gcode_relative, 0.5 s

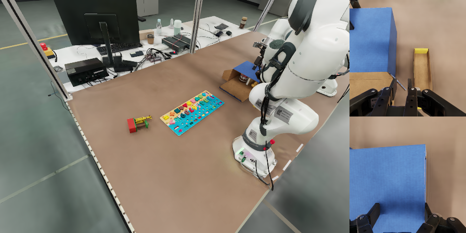R 366 -85 117, -1 23 -97, 4 -97 -23, 80. L 207 109 155, 1 -50 -87, -100 -2 0, 24. Camera -58 1153 752, 48 -46 -75, -63 -77 8

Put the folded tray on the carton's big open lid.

T2 G91 G1 X-73.3 Y-25.7 Z-28.6 A11.4 B0.4 C-0.6 S23.5
